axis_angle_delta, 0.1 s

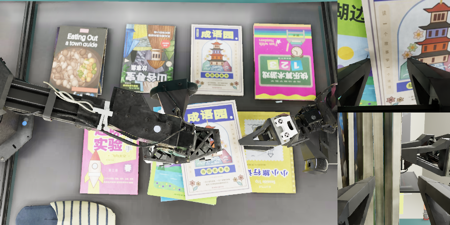R -60 -157 117, -36 93 1, -1 -1 100, 47. L -83 -29 135, 0 -17 -99, 12 -98 17, 39. Camera -169 0 809, 25 2 -97, 2 -100 -2

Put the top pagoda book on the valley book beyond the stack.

right position: 0.0 0.0 0.0; gripper: 4.6
left position: 0.4 -1.1 -0.4; rotation: 0.23 -0.49 -0.84 0.4; gripper: 3.8
